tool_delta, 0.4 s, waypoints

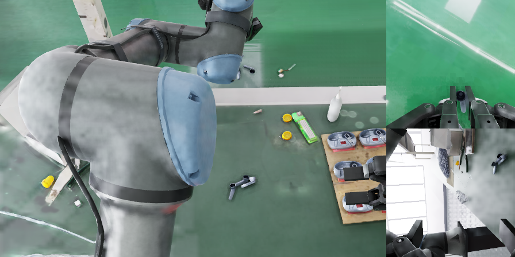R 186 728 339, -98 20 6, 20 98 -2, 87. L 27 858 782, 2 92 40, 89 -20 41, 13. Camera 879, -7 84 54, 100 9 0

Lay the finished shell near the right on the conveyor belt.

R500500500500500500501 L495497513500500500487
